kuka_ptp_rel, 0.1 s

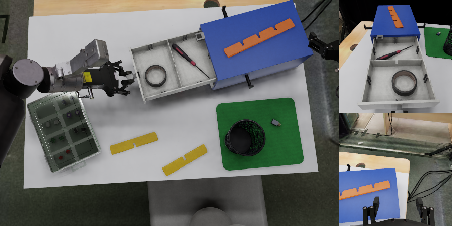R joints -7 19 1 -126 28 60 -11, 467 -229 198, 82 11 -55, 13 -99 0, 69. L joints -49 59 76 -68 -40 -9 -56, 433 242 74, 17 -75 -64, -98 -21 0, 15. Camera 204 146 816, 17 -1 -98, -6 -100 0

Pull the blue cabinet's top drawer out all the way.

L: PTP_REL {A1 0.16, A2 0.48, A3 -0.08, A4 1.10, A5 -0.28, A6 -1.23, A7 -1.04}
L: GRIP(0.0)
